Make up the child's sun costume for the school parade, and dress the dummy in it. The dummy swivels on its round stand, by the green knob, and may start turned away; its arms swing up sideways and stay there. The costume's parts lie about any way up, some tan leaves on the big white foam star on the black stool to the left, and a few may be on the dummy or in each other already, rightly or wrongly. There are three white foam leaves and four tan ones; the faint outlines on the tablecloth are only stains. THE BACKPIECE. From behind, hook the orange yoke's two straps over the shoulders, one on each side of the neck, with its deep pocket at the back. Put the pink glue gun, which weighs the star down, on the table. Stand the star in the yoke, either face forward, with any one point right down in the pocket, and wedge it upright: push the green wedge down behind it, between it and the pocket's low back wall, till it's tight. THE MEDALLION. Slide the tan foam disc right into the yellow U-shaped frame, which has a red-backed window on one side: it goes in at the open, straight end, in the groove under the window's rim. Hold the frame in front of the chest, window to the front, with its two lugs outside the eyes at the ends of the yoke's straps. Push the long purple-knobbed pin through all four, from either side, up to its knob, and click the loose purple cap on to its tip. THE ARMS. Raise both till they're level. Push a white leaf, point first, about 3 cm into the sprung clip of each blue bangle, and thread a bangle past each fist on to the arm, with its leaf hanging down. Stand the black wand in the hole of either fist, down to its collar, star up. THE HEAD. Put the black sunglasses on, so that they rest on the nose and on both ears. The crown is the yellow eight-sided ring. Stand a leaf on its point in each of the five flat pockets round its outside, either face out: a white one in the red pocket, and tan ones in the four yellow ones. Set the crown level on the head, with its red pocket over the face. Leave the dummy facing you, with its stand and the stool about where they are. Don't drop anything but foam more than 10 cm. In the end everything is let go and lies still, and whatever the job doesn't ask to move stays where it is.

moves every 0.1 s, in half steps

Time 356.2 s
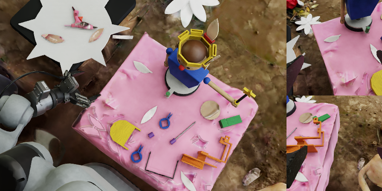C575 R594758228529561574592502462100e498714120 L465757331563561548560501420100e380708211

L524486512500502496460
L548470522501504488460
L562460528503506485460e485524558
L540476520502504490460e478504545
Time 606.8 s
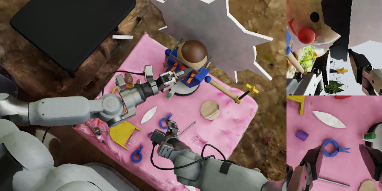C575 R527793299482579558538451579055e600665232 L549741337591502542502400501027e393723292

L500514500
L501510497
L503510496502502499490
L503512496
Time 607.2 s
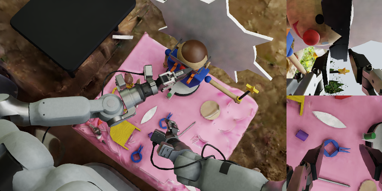C575 R527793299482579558538451579055e600665232 L549742338591501542501400500027e393723292

L501518497
L501516497
L503512496
L503512496
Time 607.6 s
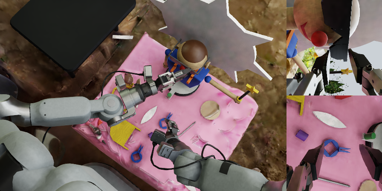C575 R527793299482579558538451579055e600665232 L549745338591501542502400500027e393724291

L504512495
L504516495
L502516495
L502514495
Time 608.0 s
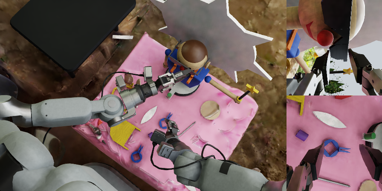C575 R527793299482579558538451579055e600665232 L549747338591501542501400499027e394725291

L503516496
L503514496
L503510496
L503504496
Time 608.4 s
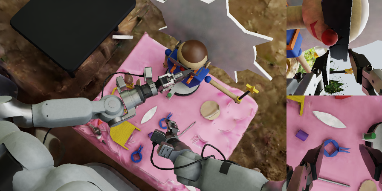C575 R527793299482579558538451579055e600665232 L549748338591501541501400500027e394725290

L503504496
L503504496
L503504496
L501504497
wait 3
L499502498500500500514
L499502498500500500509
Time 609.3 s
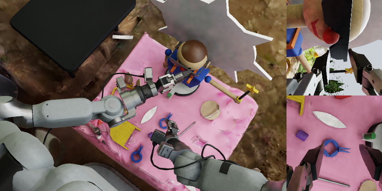C575 R527793299482579558538451579055e600665232 L549748338591501541501400500028e394725290

L500502500500500500507
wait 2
L501496497
L501496497
L484496490
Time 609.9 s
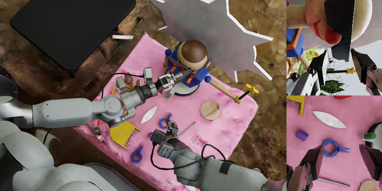C575 R527793299482579558538451579055e600665232 L549749338591501541501400500035e393724290

L467496484
L444498479
L433496479500502500500
L446498483
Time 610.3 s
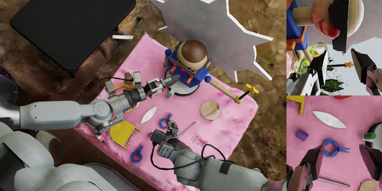C575 R527793299482579558538451579055e600665232 L540749334591501541501400500035e386719289

R479506520 L445498495497506499488
R459512537502498499500 L435494505495512496488
R447512546 L430500512496512497491e456438503
R451512544e477544525 L430504514496510497500e462442500
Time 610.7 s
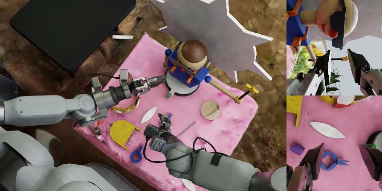C575 R520795305482579558537450579055e595670238 L526749333594499533498400504024e377707290

R447510546e476550524 L426502514494508497500
R445508542 L429504515496508497500
R443508541 L430504514495508496500
R443508541498502501500 L426506514491506496500
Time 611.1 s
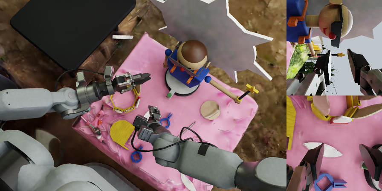C575 R509797313482579558537451579055e590678243 L512749335596497527494401509024e372695292

R443506539e469542523 L430506514491504496500
R466500525e486532507 L431504511493504495500e488462502
R489500508 L430504512492502493500
L433504515493502495500
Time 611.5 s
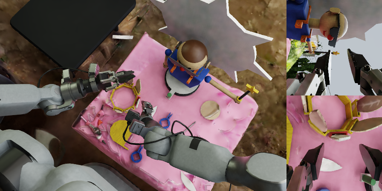C575 R504798317482579558538451579055e587682246 L499749337597493525489402516024e370688293

L460504510
L469502509496500497500
L468498508495500496500
L466502509496500497500
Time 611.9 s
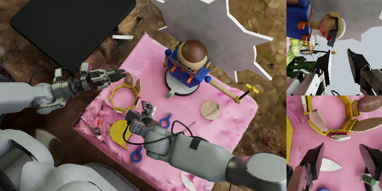C575 R504798317482579558538451579055e587682246 L492749338597492525487403519024e369684294

L474500507496500497500
L479500504
L484500504499498498500
L486500503
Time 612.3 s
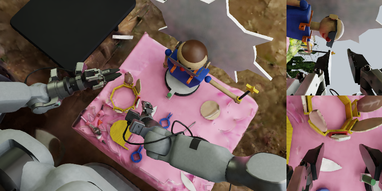C575 R504798317482579558538451579055e587682246 L488750339596491525485403520024e369683294

L488498502499500498500
L488498502
L488500504497500499500
L490500503
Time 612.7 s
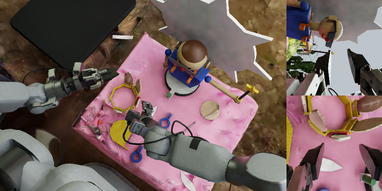C575 R504798317482579558538451579055e587682246 L485750339596490526484404522024e369682295

L495498503
hold
hold
hold
R495518512
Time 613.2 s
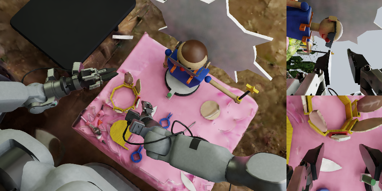C575 R503798318482579558538451579055e586683246 L485750339596490526484404522024e369682295

R492536524
R494540528
R500538525e487538500
R500522513500500500460e495528494
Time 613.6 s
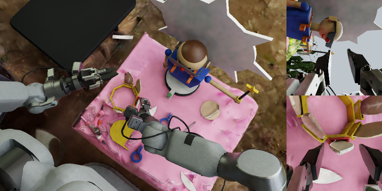C575 R501805322481579558537451579051e583688248 L485750339596490526484404522024e369682295

R502508504501502502460
R505500502500500500460
R504502500500500500466
R504502500500500500466
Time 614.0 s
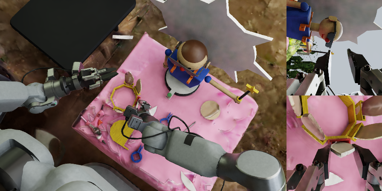C575 R501805323481579558538451579034e583689247 L485750339596490526484404522024e369682295

R504500500500500500466
R508486498
R510470497
R511460499
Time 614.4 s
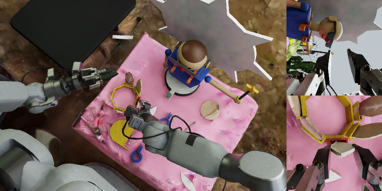C575 R502802322481579558538451579034e584687247 L485750339596490526484404522024e369682295

R509458500
R510460497e520482487
R510458497e518482486
R504474498
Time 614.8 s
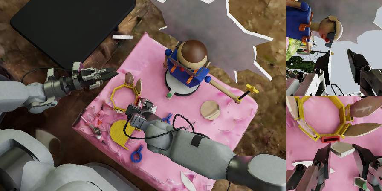C575 R504795322481579558538451579034e587684245 L485750339596490526484404522024e369682295

R500488500
hold
hold
hold
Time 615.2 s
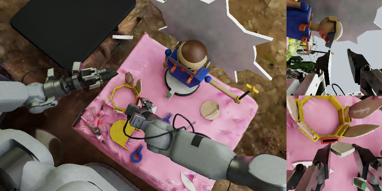C575 R503794322481579558538451579034e588683245 L485750339596490526484404522024e369682295

hold
R504498500
hold
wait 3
R516488492514492497490 L511500492515506499500
